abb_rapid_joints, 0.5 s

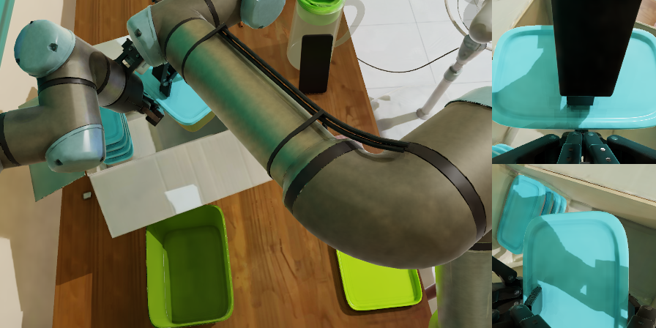R joints -62 -122 -69 -83 114 171, 623 46 209, -24 31 -92, 55 -73 -40, 84. L joints -83 -98 -109 -51 70 -122, 580 99 195, 23 -32 -92, -80 -60 1, 0. Camera 119 -26 901, 41 -5 -91, -12 -99 0
T_ROB_R: MoveAbsJ [-61.6,-122.2,-68.9,-83.3,113.5,171.2], vmax, fine, tool0;
T_ROB_R: g_MoveTo 83.5;
T_ROB_L: MoveAbsJ [-83.4,-98.1,-109.2,-50.8,70.0,-122.1], vmax, fine, tool0;
T_ROB_L: g_MoveTo 0.3;

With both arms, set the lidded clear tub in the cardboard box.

T_ROB_R: MoveAbsJ [-61.4,-123.5,-71.8,-79.2,113.8,171.1], vmax, fine, tool0;
T_ROB_R: g_MoveTo 82.7;
T_ROB_L: MoveAbsJ [-83.4,-100.5,-111.8,-45.7,69.7,-122.0], vmax, fine, tool0;
T_ROB_L: g_MoveTo 0.0;
